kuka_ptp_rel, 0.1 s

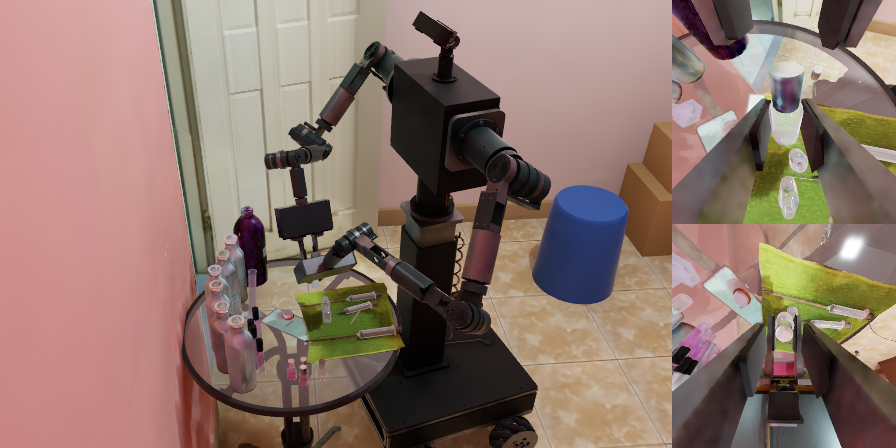R joints -49 97 47 -78 42 91 137, 417 79 145, 1 46 -89, -100 -8 -5, 28. L joints -122 -58 160 -112 -51 56 19, 416 112 97, 7 -61 -79, -100 -8 -3, 22. Camera 864 1539 1303, -28 -78 -56, -94 34 0

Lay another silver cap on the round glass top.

R: PTP_REL {A1 0.20, A2 0.23, A3 -0.16, A4 0.58, A5 0.01, A6 0.01, A7 0.05}
R: GRIP(26.4)
L: PTP_REL {A1 -0.09, A2 -0.11, A3 -0.10, A4 0.16, A5 -0.36, A6 0.19, A7 0.03}
L: GRIP(11.1)
